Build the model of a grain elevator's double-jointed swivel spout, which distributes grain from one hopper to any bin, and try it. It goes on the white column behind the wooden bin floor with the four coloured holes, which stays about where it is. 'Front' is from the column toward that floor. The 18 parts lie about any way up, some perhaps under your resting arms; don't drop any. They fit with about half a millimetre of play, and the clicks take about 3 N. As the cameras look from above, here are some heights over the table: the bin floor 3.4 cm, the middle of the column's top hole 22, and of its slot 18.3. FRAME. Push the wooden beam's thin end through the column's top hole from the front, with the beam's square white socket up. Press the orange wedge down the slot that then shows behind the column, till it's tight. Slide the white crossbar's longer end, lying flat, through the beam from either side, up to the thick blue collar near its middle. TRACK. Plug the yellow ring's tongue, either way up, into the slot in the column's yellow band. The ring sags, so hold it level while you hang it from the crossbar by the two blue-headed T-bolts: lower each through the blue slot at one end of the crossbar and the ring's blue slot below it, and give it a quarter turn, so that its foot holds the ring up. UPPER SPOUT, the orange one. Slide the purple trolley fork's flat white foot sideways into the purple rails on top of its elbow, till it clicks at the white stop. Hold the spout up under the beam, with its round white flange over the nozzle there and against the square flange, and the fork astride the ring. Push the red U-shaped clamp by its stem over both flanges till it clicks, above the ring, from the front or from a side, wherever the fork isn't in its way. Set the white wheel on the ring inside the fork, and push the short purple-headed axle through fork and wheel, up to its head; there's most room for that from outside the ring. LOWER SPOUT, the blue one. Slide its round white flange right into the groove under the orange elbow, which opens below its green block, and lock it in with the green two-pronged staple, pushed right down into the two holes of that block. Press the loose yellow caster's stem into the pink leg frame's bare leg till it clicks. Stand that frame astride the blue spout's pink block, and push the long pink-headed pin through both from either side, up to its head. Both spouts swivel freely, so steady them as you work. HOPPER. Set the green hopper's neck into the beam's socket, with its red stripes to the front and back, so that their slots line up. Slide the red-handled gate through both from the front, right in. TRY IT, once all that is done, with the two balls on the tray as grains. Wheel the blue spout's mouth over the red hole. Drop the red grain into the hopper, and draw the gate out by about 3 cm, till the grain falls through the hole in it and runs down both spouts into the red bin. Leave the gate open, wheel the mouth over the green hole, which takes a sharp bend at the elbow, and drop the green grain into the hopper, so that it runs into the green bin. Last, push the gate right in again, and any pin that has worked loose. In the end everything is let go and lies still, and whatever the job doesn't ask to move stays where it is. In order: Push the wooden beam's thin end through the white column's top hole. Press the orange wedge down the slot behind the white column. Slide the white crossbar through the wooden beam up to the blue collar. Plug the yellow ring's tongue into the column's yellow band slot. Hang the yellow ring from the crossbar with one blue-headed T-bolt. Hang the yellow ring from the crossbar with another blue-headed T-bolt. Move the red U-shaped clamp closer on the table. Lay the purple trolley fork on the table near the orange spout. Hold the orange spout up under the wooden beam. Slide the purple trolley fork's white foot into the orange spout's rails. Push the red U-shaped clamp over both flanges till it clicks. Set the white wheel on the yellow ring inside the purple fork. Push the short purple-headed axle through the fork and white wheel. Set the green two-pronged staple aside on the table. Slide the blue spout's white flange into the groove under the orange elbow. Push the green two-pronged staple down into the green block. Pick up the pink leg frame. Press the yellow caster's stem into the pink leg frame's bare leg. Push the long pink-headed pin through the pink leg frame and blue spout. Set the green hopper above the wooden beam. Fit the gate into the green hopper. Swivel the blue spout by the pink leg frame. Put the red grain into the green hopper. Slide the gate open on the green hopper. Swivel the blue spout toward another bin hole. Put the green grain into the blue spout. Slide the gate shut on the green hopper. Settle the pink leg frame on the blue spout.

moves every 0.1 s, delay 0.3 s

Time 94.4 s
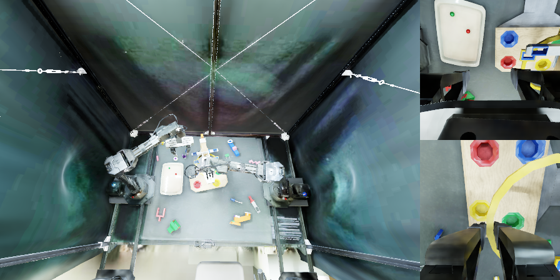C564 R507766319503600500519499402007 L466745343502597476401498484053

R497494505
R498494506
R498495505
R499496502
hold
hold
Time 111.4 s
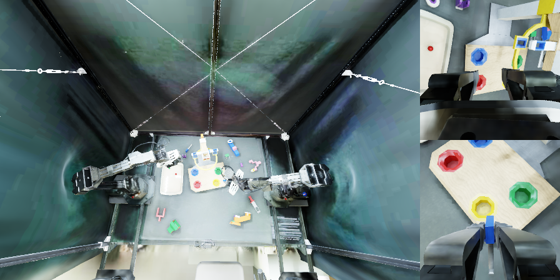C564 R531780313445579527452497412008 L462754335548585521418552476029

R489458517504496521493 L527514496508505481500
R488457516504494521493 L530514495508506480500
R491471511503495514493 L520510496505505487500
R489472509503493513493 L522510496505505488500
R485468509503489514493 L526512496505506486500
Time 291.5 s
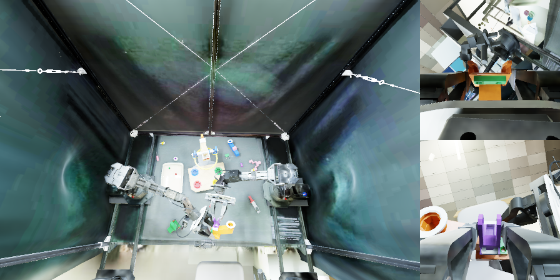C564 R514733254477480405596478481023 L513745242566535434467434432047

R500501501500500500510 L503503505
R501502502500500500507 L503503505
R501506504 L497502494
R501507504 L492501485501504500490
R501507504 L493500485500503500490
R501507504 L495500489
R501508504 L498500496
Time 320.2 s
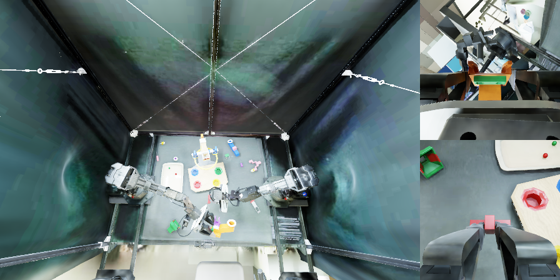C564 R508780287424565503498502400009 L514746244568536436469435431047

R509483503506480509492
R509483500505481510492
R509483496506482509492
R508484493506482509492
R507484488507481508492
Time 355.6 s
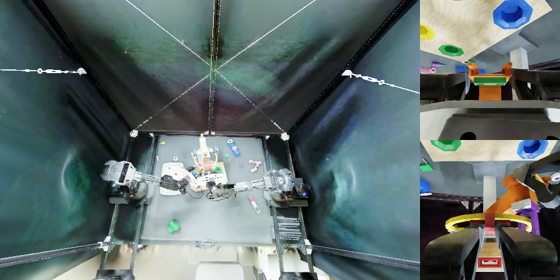C564 R503759329484568572598501521009 L487781333545568558578501438047

R502499492
R503500493
R502500495
R501499497
hold
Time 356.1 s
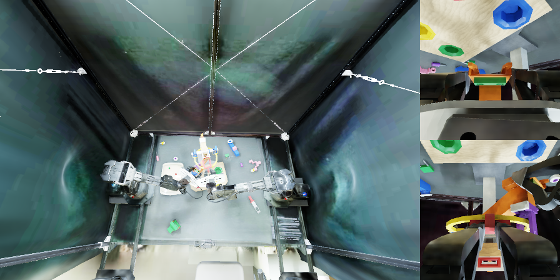C564 R504759327484568571598501521009 L487781333545568558578501438047

hold
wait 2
R500500500497500500492
R500499501494500499492
R500499502495500499492
R499499503
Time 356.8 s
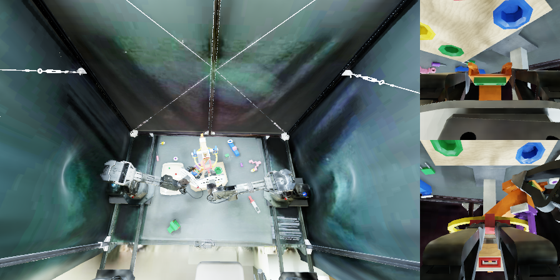C564 R504759326484569570598501521009 L487781333545568558578501438047

R498500503
R498499505
R498499505
R498499506
R498499506
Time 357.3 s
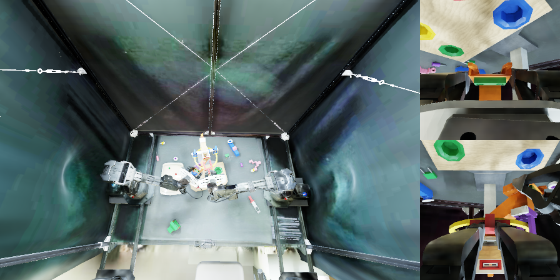C564 R505759325484572567598501522009 L487781333545568558578501438047

R498500506
R498499506
R498499506
R498499507
R498499507
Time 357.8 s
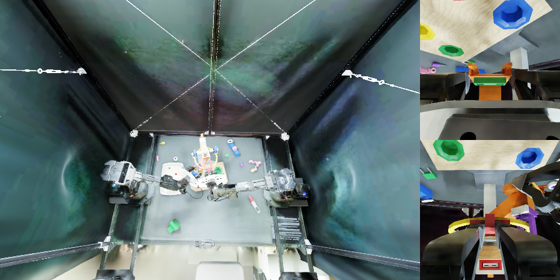C564 R504759326484573567598501522009 L487781333545568558578501438047

R497499506
R498500506
R497500506
R497500506
R497500506
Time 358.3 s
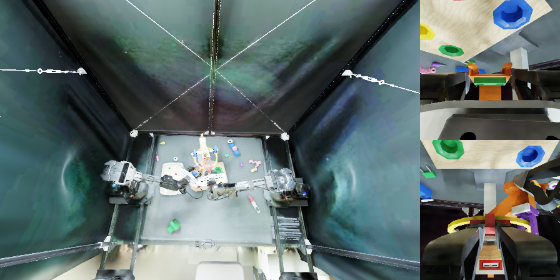C564 R504759327484573567598501521009 L487781333545568558578501438047

R497499506
R498499506
R498499507
R498500507
R498500507
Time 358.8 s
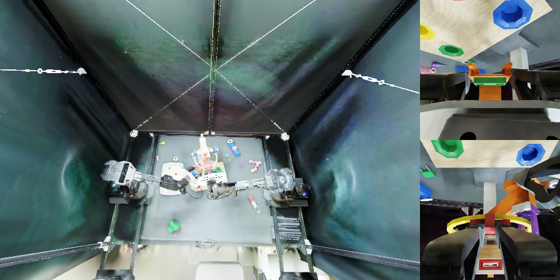C564 R504759328484573567598501522009 L487781333545568558578501438047

R498500507
R498500507
R498499507
R499500505
R499501502
R499502500
R499502500
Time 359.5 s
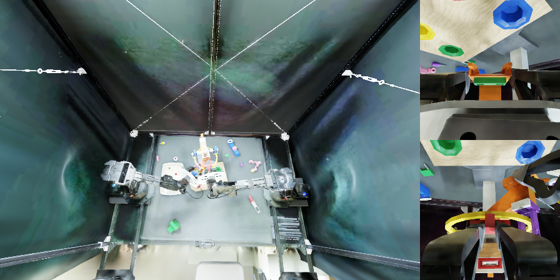C564 R503758329484573567598502521009 L487781333545568558578501438047

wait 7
R500500502
R500500504
R499500506
R499500507
R499500509
R498500509
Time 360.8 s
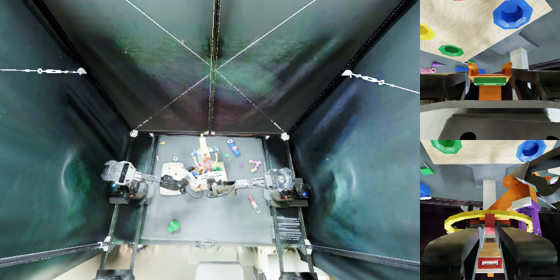C564 R503759330484573567598502521009 L487781333545568558578501438047

R499500507
R499500506
R498500509
R499500509
R498499511
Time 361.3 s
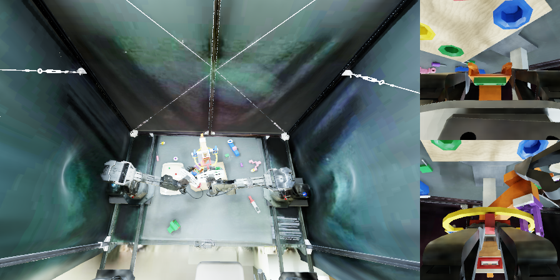C564 R503759332484573567598501522009 L487781333545568558578501438047

R498500512
R500500500
R500500500
hold
hold
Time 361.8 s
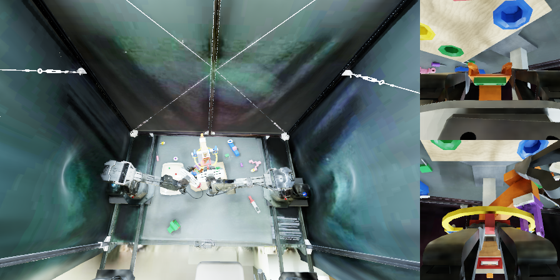C564 R503759332484573567598501522009 L487781333545568558578501438047

R501500501
R501501500
R502501501
hold
R501501504
R501501506
R500500506
R500500508
R499500510
R499500510
R500500500
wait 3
R500500501500501500492
R501500501501503500492
R501500500500501500492
R501500501500499500492
R501500504
R501500506
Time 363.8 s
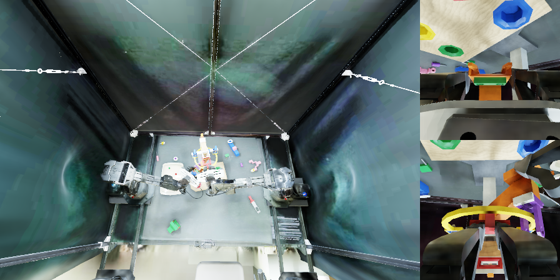C564 R503759333485572567598502521009 L487781333545568558578501438047

R501499506
R500500508
R500500510
R500499510
R501499510
R500499510
R501500510
R500500510
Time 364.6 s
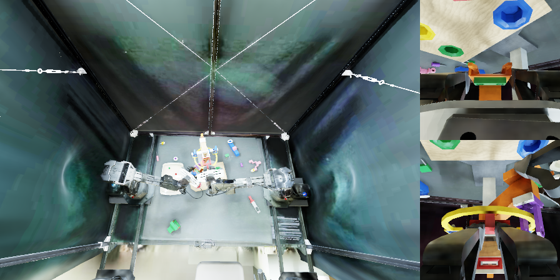C564 R502759333485573567598502521009 L487781333545568558578501438047

R500499510
R501499510
R500499510
R501499510
R501499509
R501499506500501500492
R502498503500502500492
R501498500
R501498501
R501498502500499500492
R501498504
R501498506
R501498507
R501498509
R500498511
R501498511
R501498511
R500499510
R500498510
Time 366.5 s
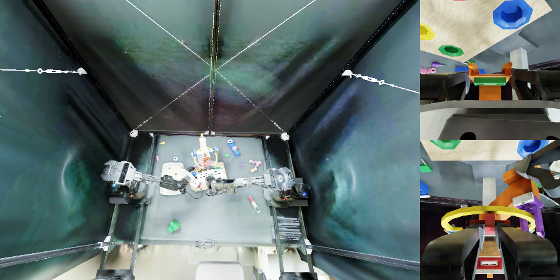C564 R502759333485573567598501521009 L487781333545568558578501438047

R500499510
R500498510
R500498511
R500498511
R501499511
R501497511
R501498511
R500497511
R501498508
R501499506500500501492
R501499504500499502492
R501500502
R501500501
R501500499
R502500498
R502500495
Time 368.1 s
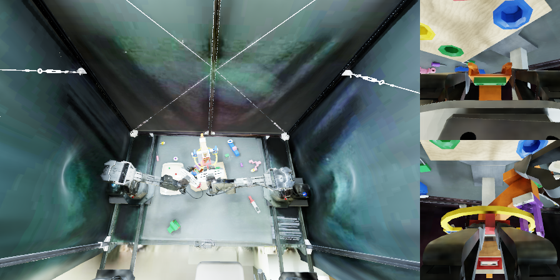C564 R502759333484573567598502522009 L487781333545568558578501438047

R502500493
R503500491
R503499490
R503500488
R503500486
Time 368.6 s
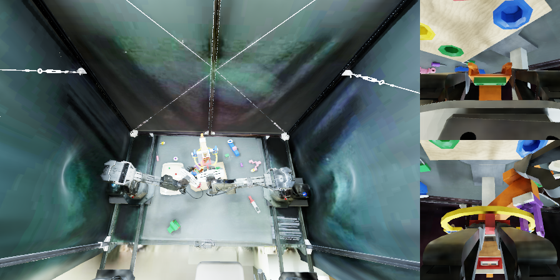C564 R502759333483572567598502522009 L487781333545568558578501438047

R504500484
R504500482
R504500481
R504499481
R504499483
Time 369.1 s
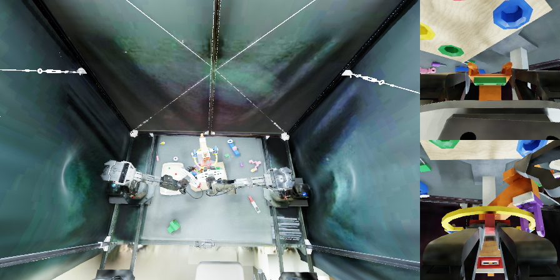C564 R503759332484572568598503521009 L487781333545568558578501438047

R504500484
R503500487
R502499489
R503498493
R503499495
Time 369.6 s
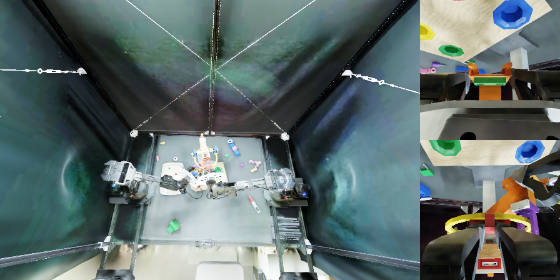C564 R503759328484572568598502521009 L487781333545568558578501438047

R503498495
R503499495
R502498495
R501498497
R501499499
hold
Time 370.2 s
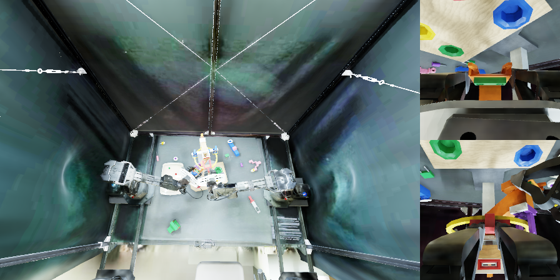C564 R504759327483572567598503522009 L487781333545568558578501438047

hold
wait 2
R500500500498500500492
R500500500497501499492
hold
R498498501
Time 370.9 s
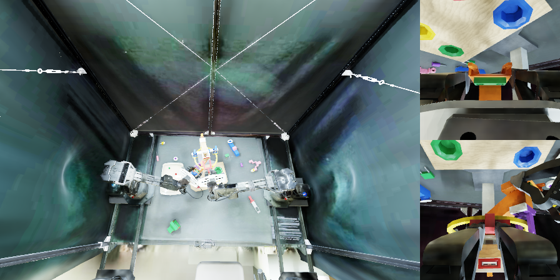C564 R504759326483573566597503522009 L487781333545568558578501438047

R498499502
R497498503
R497498504
R498499504
R498500504
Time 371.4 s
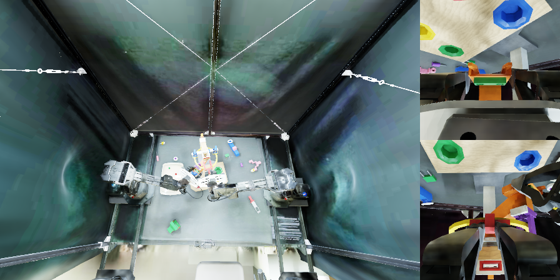C564 R504759326484574565598503522009 L487781333545568558578501438047

R497500503
R497500504
R498500505
R498501504
R497500504
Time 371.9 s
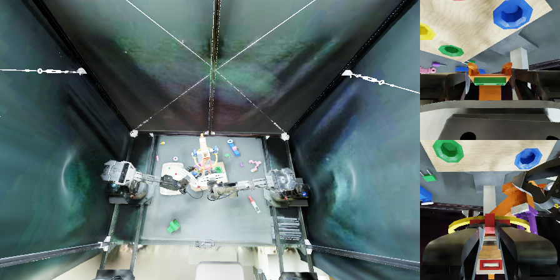C564 R504759327484575565598503521009 L487781333545568558578501438047

R497500503
R498501503
R498501504
R498501504
R498501504
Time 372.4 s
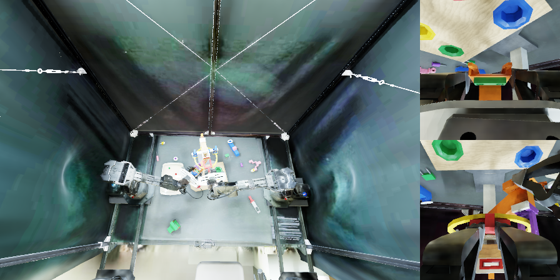C564 R504758328484575565598503521009 L487781333545568558578501438047

R498501504
R497501505
R498501505
R498501506
R498502507
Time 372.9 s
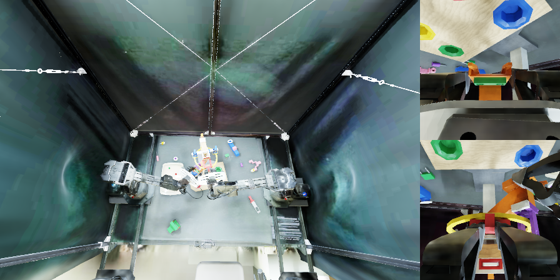C564 R504758328484575564598503522009 L487781333545568558578501438047

R498502506
R498502505
R499502505
R499502505
R499501504
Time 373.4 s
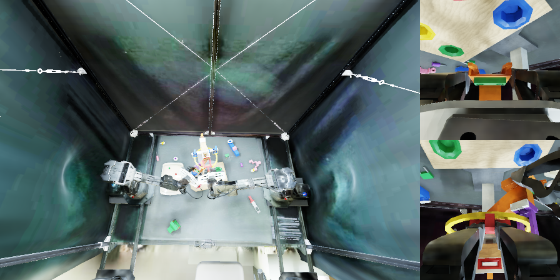C564 R504758329483575564598503522009 L487781333545568558578501438047

R499502503
R499501503
R499501502
R500501503
R500501503
R500501502
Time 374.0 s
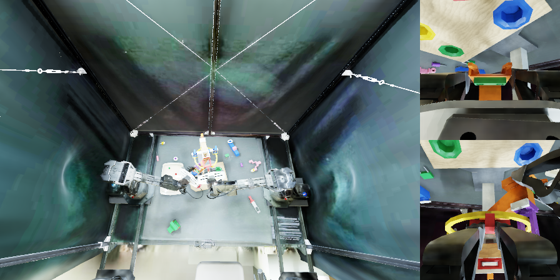C564 R503758329484575565598503521009 L487781333545568558578501438047

R500501503
R500500502
R500501502
R500500502
R500501502
hold
R500501497
R501502496
R501501496
R500501496
R500502496
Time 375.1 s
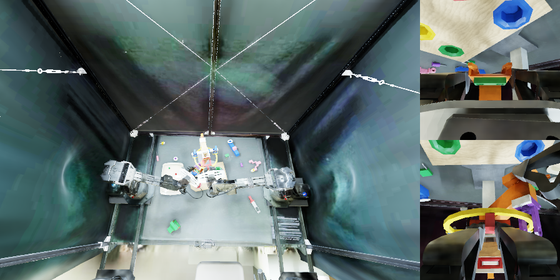C564 R503758331484574565598503521009 L487781333545568558578501438047

R500501496
R500501497
R500500498
R500501500
R499499502
R498499504
R498499504
R498499506
R497499508
R498499509
R497498510
R497498512
R497498511
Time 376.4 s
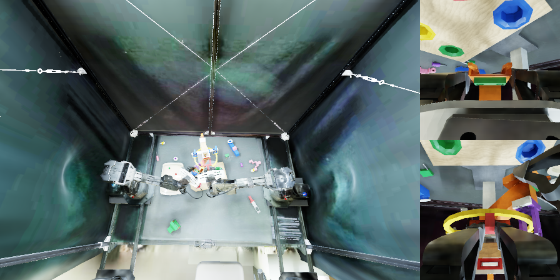C564 R503759331484575565598502521009 L487781333545568558578501438047

R497498512
R496498513
R497498512
R500500500500500500492
R500500500
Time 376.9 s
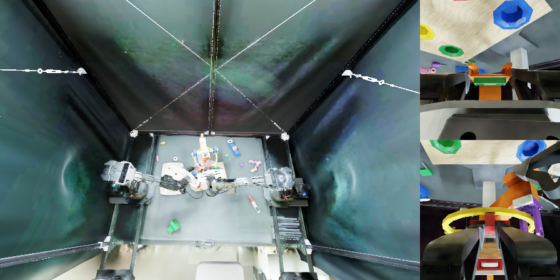C564 R503759332484575564598502522009 L487781333545568558578501438047

hold
R500500502
R500499501
R500497501501501501492
R500497501
R500497501
R499498504
R498498507
R498497506
R498498508
R498497511
R498497510
R498497513
R497497514
R497497514
R500500500500500500492
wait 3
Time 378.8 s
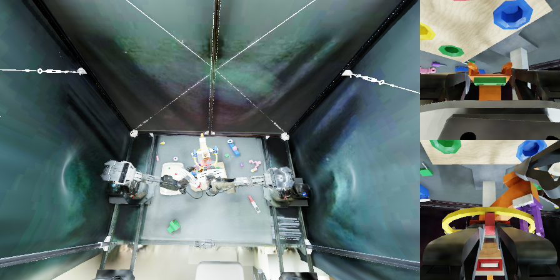C564 R503759332485575564598502521009 L487781333545568558578501438047

R500499502500502500492
R499497501500503501492
R499498501500501501492
R500497502500499501492
R500498504
R499497507
R499497506
R499497508
R499497511
R499497511
R499496511
R499496511
R499497510
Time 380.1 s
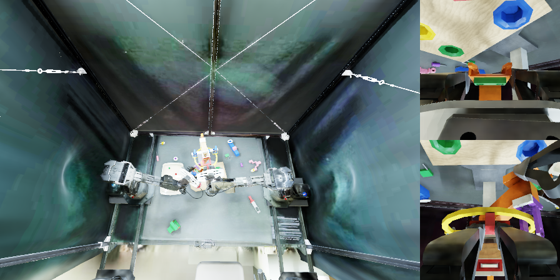C564 R503759332485576564598502521009 L487781333545568558578501438047

R499496510
R499497511
R499497510
R500496511
R499496511
R499497511
R499496510
R500497511
R499496511
R499497511
R500496507500501501492
R500496503499502501492
R501496501
R501495502499500501492
R501496503499498501492
R501496506
R500496508
R500496508
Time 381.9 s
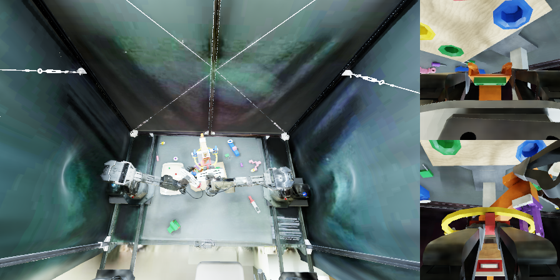C564 R503759332485576563598502521009 L487781333545568558578501438047

R500496510
R500496512
R500497511
R500497510
R500496511
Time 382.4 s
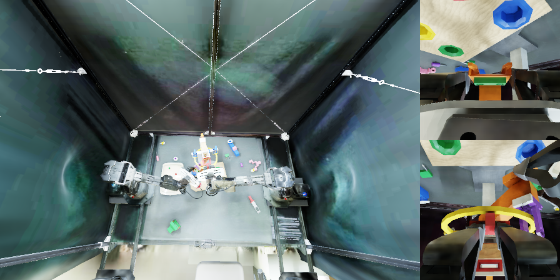C564 R503759333485577562598502522009 L487781333545568558578501438047

R501497511
R500497510
R500496510
R500497510
R500497510
R500495510
R500497508
R500500506
R501501504
R501502503
R501501500
R502501499
R502501497
R502501495
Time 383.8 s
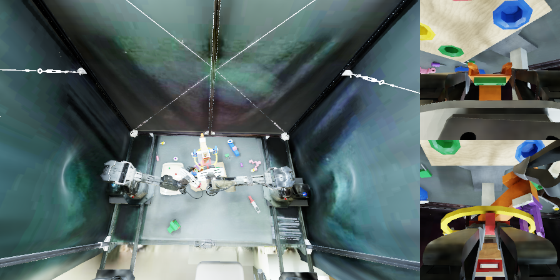C564 R502759333484577562598502522009 L487781333545568558578501438047

R503501493
R503500491
R504501490
R503501488
R503500486
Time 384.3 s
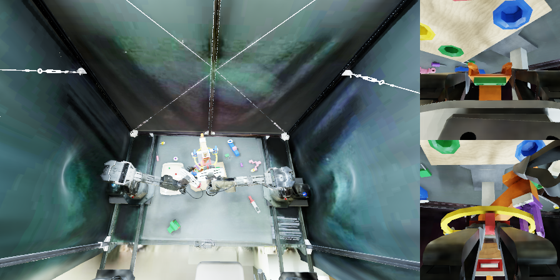C564 R502759333484576563598503522009 L487781333545568558578501438047

R504501484
R504501482
R504502480
R504501479
R504501478498498500492
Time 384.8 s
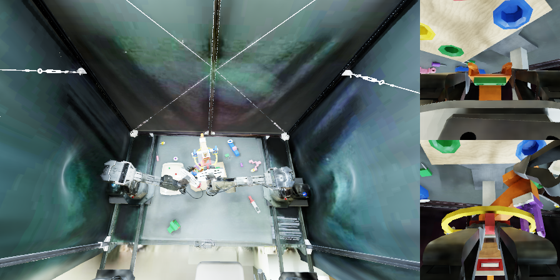C564 R503759333484575564598503521009 L487781333545568558578501438047

R500500500500500500492
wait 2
R500500498
R500500498
R500500498499500501492
R499500498
R500500498
R500500500
R499500503
R499499503
R499499505
R498499507
R499499506
R499499506
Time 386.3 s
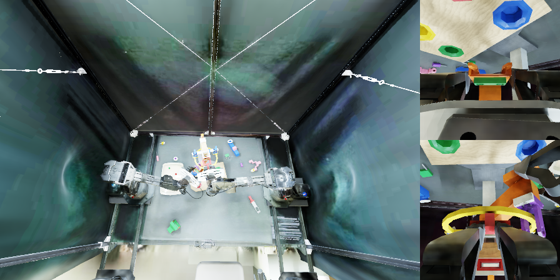C564 R503759333484575564598503520009 L487781333545568557578501437047

R499499506
R499499505
R499500506
R498499506
R499499506
R499499506
R499499506
R500499502
R501498499499501501492
R501498497
R501497499
R501498500499498501492
R501498502
R501498504
R500498504
R500498506
R500498508
R499499507
R499498507
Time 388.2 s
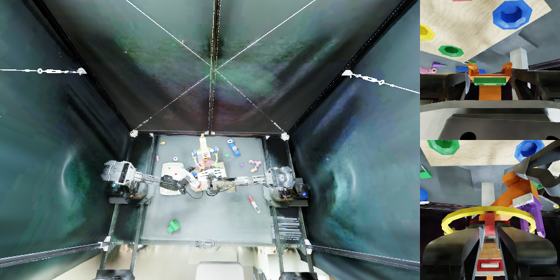C564 R503759333483576563598504521009 L487781333545568557578501437047

R500498508
R500498508
R500498508
R499498507
R499499507
R500498507
R500498507
R500499507
R500499507
R500499503501501500492
R501498500501502500492
R501498498501503500492
R501497499501501501492
R502498500500499500492
R500498502
R501498504
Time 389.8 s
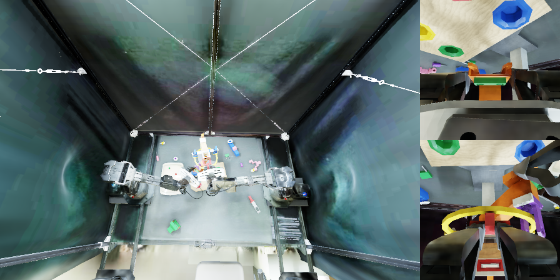C564 R503759333484576562598504521009 L487781333545568558578501437047

R501498505
R500498507
R500498508
R500498508
R500498508
R500498507
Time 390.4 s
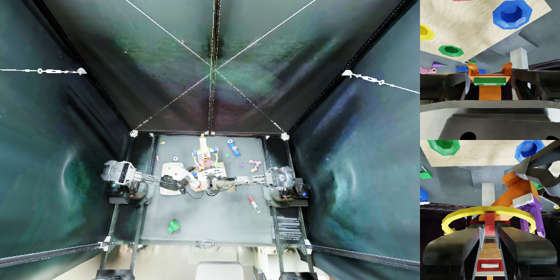C564 R503759333484577562598504521009 L487781333545568557578501437047

R500498508
R500498508
R500498508
R500498507
R500498508
R500498507
R500498508
R500498508
R500499507
R500498508
R500498508
R500498508
R500499505
R501499502
R501500500
R500500498500500500492
R500500498
R500499496
R501499495
R502500494
R501499491
R502499490
R503499488
R503500486
R503500484
R503499483
R503499481
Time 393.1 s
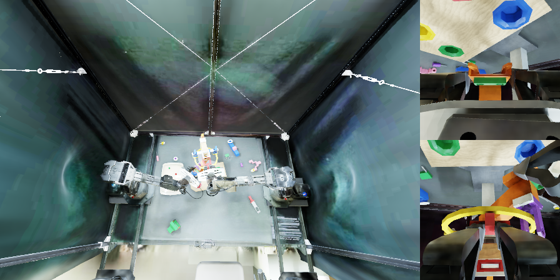C564 R503759333484577562598504521009 L487781333545568557578501437047

R503499483
R503498488
R503497490
R504497492
R503497494
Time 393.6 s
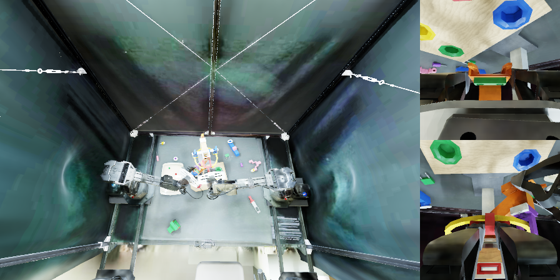C564 R504760328484577561598503521009 L488781333545568557578501437047

R503497496
R503497497
R502497497
R502497498
R502497498
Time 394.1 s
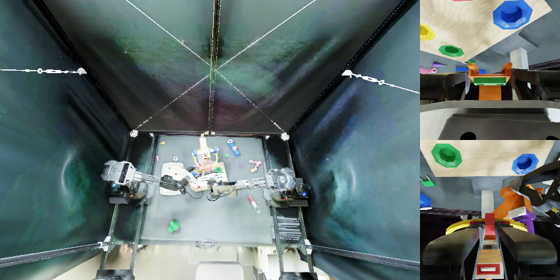C564 R504760326484577561598503522009 L488781333546568557578501437047

R502497498
R501497500
R500498500
R500498502
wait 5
R501499499498500499492
R501499497496500498492
R500499499497500498492
R498497504
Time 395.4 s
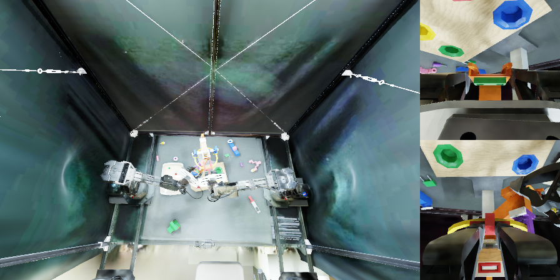C564 R505759325484577561598503522009 L488781333546568557578501437047

R496498506
R497499505
R497500504
R497501504
R497500504
